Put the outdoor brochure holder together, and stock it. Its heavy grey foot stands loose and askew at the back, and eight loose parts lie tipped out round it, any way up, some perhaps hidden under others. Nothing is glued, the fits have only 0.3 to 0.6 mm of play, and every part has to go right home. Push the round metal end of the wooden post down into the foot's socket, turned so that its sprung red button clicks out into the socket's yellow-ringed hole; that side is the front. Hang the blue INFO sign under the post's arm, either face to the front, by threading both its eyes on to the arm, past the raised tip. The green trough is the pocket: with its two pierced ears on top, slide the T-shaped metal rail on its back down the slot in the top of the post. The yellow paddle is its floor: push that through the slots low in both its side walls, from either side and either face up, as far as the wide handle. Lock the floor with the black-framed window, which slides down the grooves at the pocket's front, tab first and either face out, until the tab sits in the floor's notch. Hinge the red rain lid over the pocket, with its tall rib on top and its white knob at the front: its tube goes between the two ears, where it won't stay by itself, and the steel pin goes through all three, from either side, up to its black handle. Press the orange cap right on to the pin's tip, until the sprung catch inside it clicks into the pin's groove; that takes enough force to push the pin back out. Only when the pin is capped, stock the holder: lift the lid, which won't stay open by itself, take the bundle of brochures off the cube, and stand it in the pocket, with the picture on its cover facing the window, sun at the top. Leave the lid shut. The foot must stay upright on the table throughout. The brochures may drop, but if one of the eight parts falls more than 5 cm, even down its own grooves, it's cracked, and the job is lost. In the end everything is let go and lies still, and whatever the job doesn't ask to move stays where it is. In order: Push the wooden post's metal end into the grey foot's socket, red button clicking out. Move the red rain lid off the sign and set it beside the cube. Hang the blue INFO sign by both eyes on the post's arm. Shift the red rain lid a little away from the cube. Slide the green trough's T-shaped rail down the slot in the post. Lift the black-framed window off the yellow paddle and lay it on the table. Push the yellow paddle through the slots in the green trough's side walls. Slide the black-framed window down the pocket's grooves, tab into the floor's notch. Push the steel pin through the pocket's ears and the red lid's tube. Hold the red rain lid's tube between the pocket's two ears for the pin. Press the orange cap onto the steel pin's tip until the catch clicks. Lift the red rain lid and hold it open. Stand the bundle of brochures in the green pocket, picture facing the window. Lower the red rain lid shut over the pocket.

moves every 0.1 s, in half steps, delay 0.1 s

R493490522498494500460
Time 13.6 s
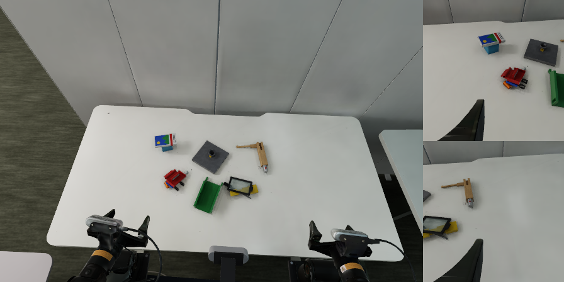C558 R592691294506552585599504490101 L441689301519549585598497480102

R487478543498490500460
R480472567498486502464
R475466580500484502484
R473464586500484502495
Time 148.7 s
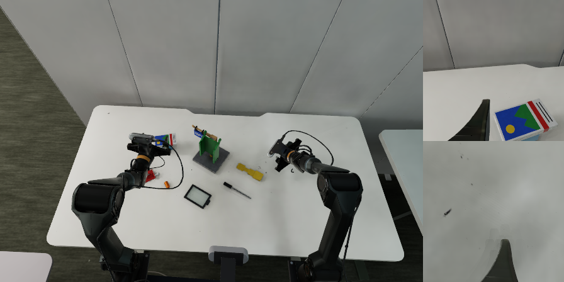C558 R587751391494579561557453567058 L444715387513533593599502486092

R457488459511474541500
R453490449507476542500
R450490441501478542500
R450492437497478542500
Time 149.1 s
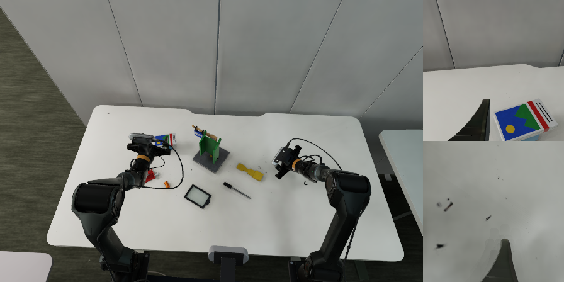C558 R580751383468572562558463573058 L444715387513533593599502486092

R452492431493478543500
R456492431493480541500
R467494450494486530500
R473498456492490525500
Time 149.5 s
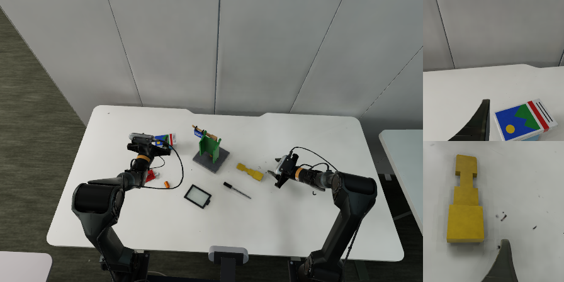C558 R573751372446564554556479580058 L444715387513533593599502486092

R477500459491492523500
R478502461491492521500
R480502465493492518500
R484500475495494514500
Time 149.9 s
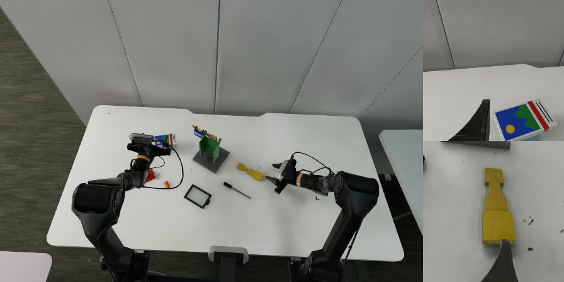C558 R570751367437560549554489583058 L444715387513533593599502486092

R489498481497496512500
R491498483497496510500
R491500483497496510500
R491500483497496510500
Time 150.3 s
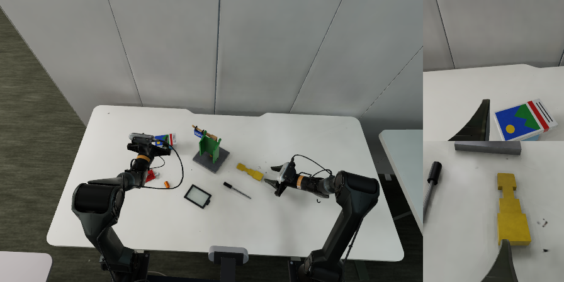C558 R568750363432556546553494585058 L444715387513533593599502486092

R491500483497496510500
R493500484497498508500
R493500488496498506500
R496500492
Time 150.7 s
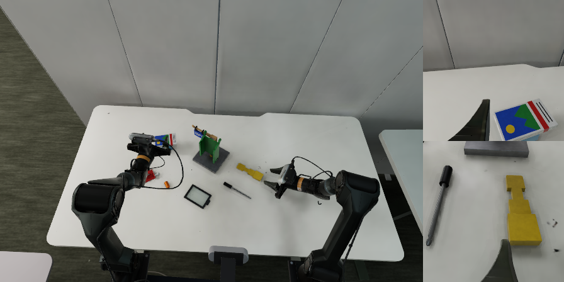C558 R567751360428554544551498586058 L444715387513533593599502486092

R498500496
R498500498
hold
hold
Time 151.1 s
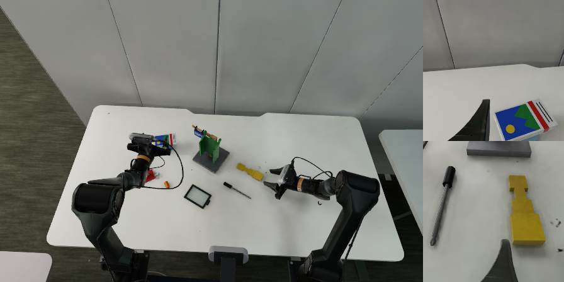C558 R566751360428554543551500586058 L444715387513533593599502486092

hold
hold
hold
R479514511
R455530525500500502500
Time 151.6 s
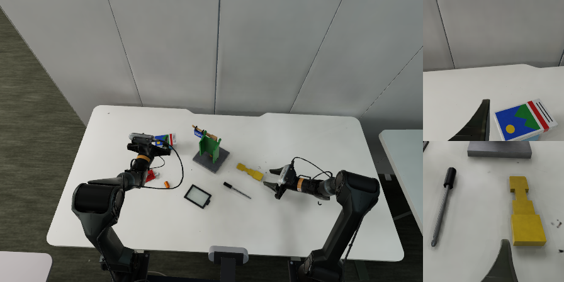C558 R566751360427553543551500586058 L444715387513533593599502486092

R458528527
R462524530
R466520532
R470520532506500498500
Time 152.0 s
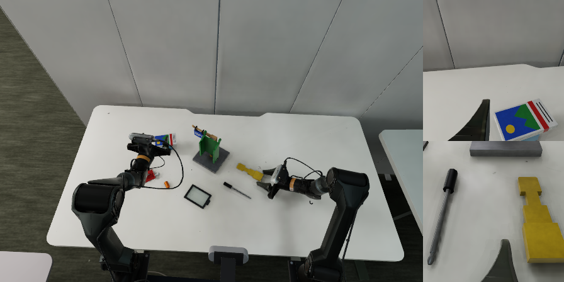C558 R559756362426552542551503586058 L444715387513533593599502486092

R474518528
R485510521
R493504516
R499502512
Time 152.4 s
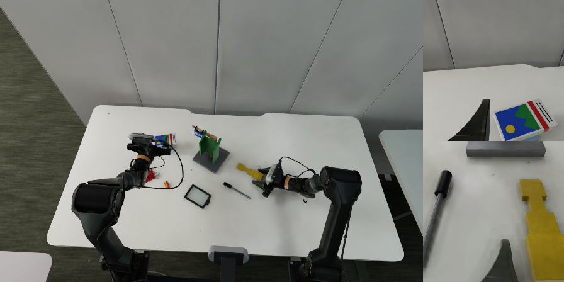C558 R556759364425552542551503586058 L444715387513533593599502486092

R501502512
R501500510504500496460
R499500510504500496460
R501500508502500496460
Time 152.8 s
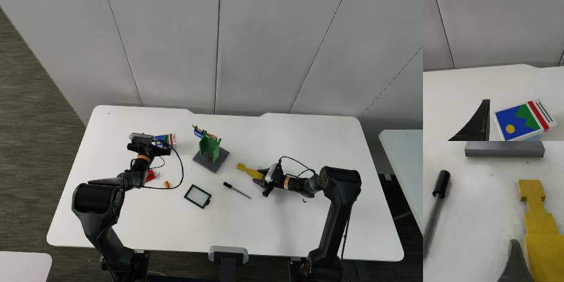C558 R556759365426552542551502586039 L444715387513533593599502486092

R500500506502500498465
R502500504502500498465
R502500502500500498465
R500470500
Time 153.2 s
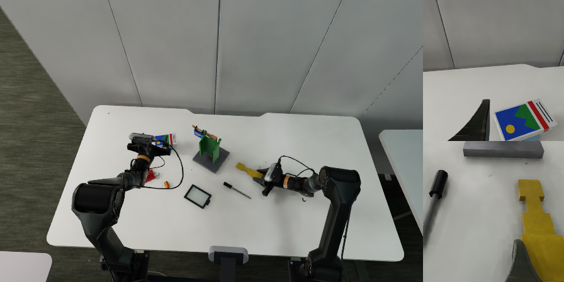C558 R555759366426552543550501586036 L444715387513533593599502486092

R500438498
R500444496
R495464490
R493488488
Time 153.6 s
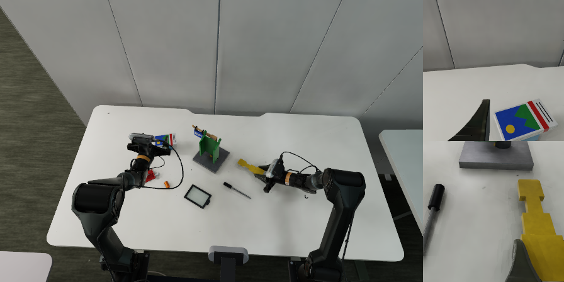C558 R556752367428553544552499586036 L444715387513533593599502486092

R495494488
R495492490
R495492490
R496494492
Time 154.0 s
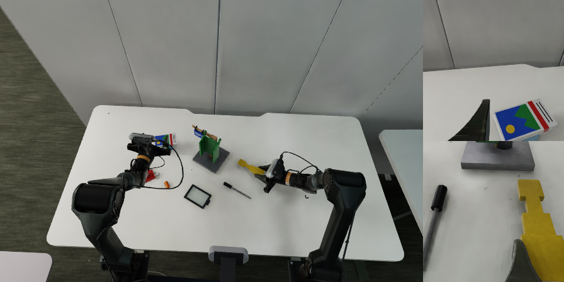C558 R556752367428553543551500586036 L444715387513533593599502486092

R496494496
R498496498
R498496500
R498496500
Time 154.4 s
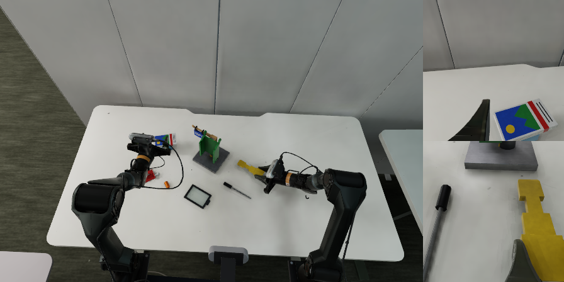C558 R556751366427554543551500586036 L444715387513533593599502486092

hold
hold
hold
hold
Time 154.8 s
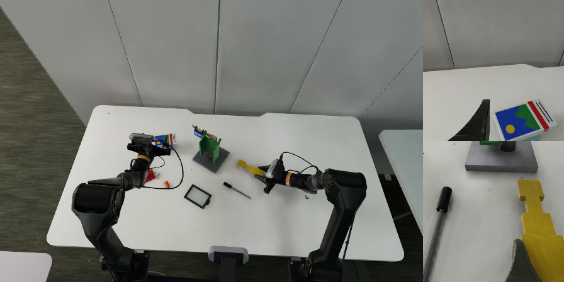C558 R556751366427553543551501586036 L444715387513533593599502486092

R470496502502502500490 L514502503500506496500
R440492502 L528502504502512494500
R444492502 L526502504502512494500
R442494502 L546508503499522490500
R438494500 L564516500497530484500
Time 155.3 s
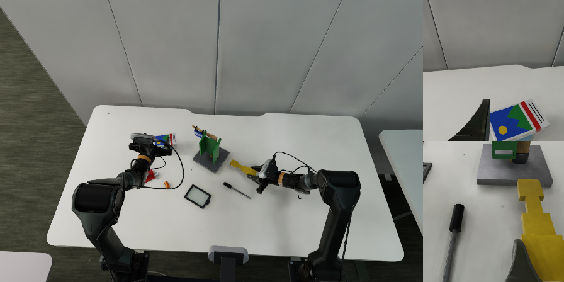C558 R547749365425552542550501587036 L447715387518533593598499482092

R456498501502504496490 L556514500497526486500
R448498499 L562518494495530484500
R442498498 L567522490493532480500
R456500503502504496490 L575530481487538477500
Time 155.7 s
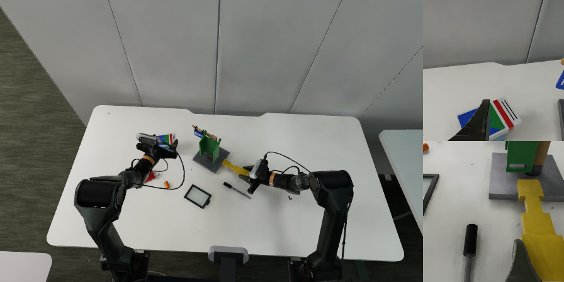C558 R537748364426552543550501587036 L456717386534533588594491468092

R474500508 L578534473485540477500
R491502511 L574536463481540479500
R499502514 L571536457479540479500
R501502516 L563536454475538480500
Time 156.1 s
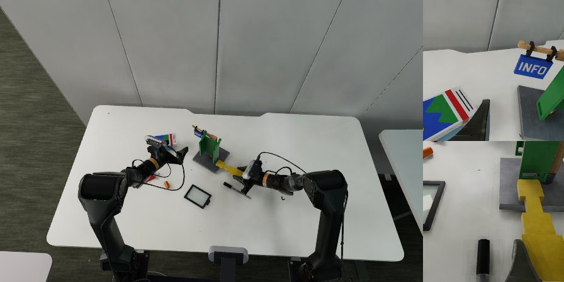C558 R532748364426552543550500587036 L468723381555536575583476450092

R501500514 L561538448473538482500
R503500512 L554538442471536484500
R503502512 L546536443471534486500
R503502512 L531528458477524489500
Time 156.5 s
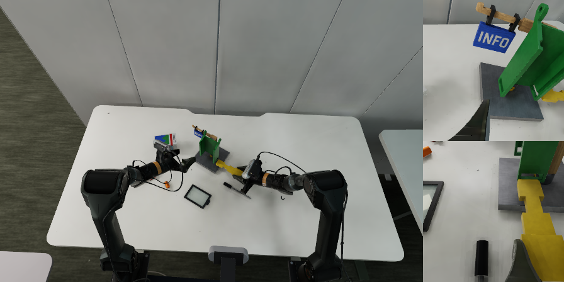C558 R532748364426552543550500586036 L478728372572539557569460440092

R501502510 L524524464479520491500
R500502506 L520522469482518493500
L518520469484516493500
L514518473486514495500
